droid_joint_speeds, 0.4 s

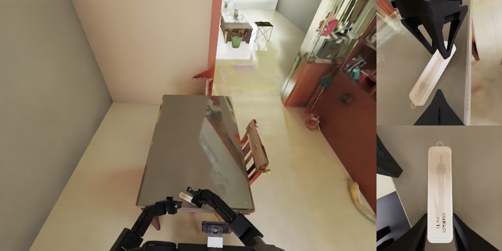R joints -26 6 47 -88 -29 17 72, 384 83 24, 18 47 -87, 91 -40 -3, 33. L joints 5 -40 -21 102 -5 -46 -3, 359 166 37, 45 -72 -53, -86 -18 -48, 0. Camera -79 79 1222, 70 5 -71, 6 -100 -1

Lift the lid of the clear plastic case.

[-0.25, 0.03, 0.00, 0.35, -0.57, 0.40, 0.05, 0.70, 0.00, 0.00, 0.00, 0.00, 0.00, 0.00, 0.00, 1.00]
